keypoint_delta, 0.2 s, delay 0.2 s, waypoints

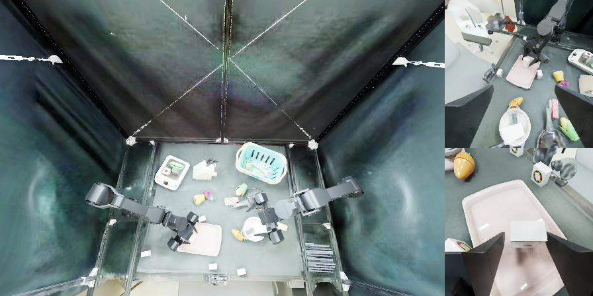R -129 1078 31, 56 73 -39, -56 -2 -83, 55. L 139 816 76, -74 63 -23, -30 0 95, 86. Camera 1127, 2 90 45, 100 -2 0

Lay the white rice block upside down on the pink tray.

R529477480452542540448542532 L500500500
